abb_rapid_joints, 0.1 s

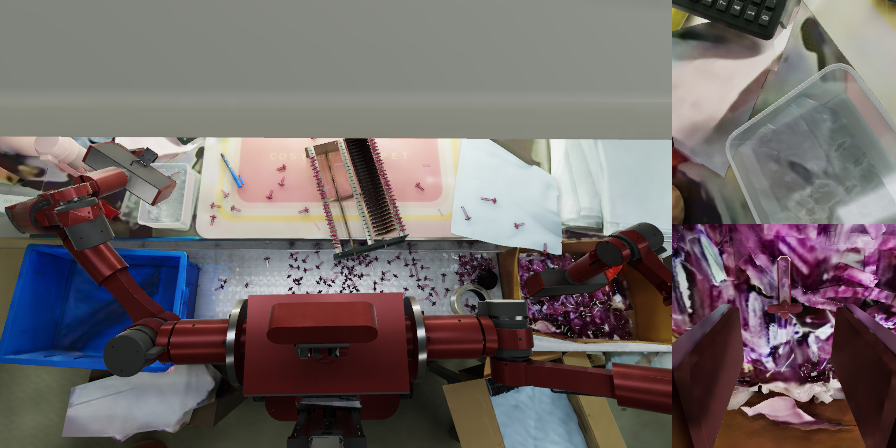R joints 97 40 -95 -123 129 86 20, 128 -594 87, -23 -5 -97, 5 -100 4, 36. L joints -18 51 -40 -121 -93 121 -40, 448 413 279, 58 -2 -81, -50 -80 -34, 92. Torso joints 386. Base. Camera 66 -19 1036, 28 0 -96, -2 -100 0
T_ROB_R: MoveAbsJ [96.7,40.1,-94.6,-122.7,129.3,86.0,19.6], vmax, fine, tool0;
T_ROB_R: g_MoveTo 36.1;
T_ROB_L: MoveAbsJ [-17.6,50.8,-40.5,-121.0,-92.7,120.5,-40.3], vmax, fine, tool0;
T_ROB_L: g_MoveTo 91.8;
Set_torso [386.1];
Set_base [0.0,0.0,0.0];

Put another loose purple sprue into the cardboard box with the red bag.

T_ROB_R: MoveAbsJ [96.1,41.2,-93.9,-122.1,130.3,86.2,19.3], vmax, fine, tool0;
T_ROB_R: g_MoveTo 35.7;
